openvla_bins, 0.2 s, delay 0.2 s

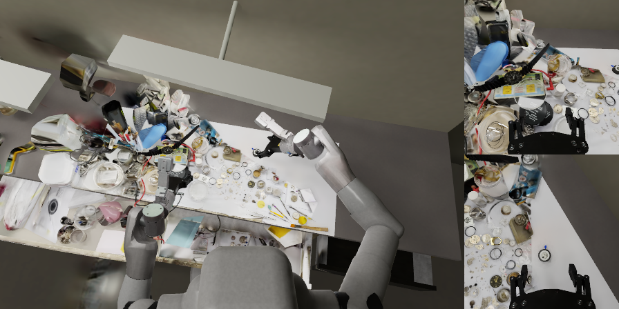R 126 -33 1195, -44 -1 90, 60 -75 28, 70. L -195 71 1142, 14 -49 86, 99 11 -10, 70. Camera 1190, 0 -41 -91

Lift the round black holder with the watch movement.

126 132 139 122 126 111 255 128 128 128 128 128 128 255
